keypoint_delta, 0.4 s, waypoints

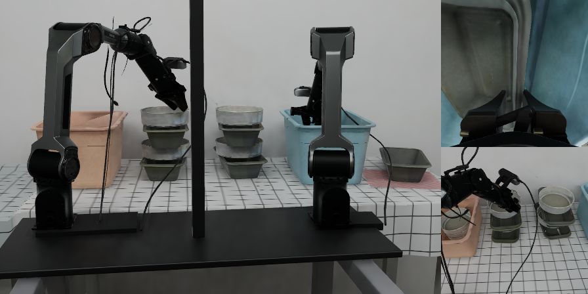R 270 286 1493, -12 91 40, -99 -10 -7, 21. L -121 197 1451, 44 78 44, -70 -1 72, 36. Camera 414, 0 22 98, 100 0 0

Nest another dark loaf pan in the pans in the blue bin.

R501468493505501500496500499 L506523506520507467470506518
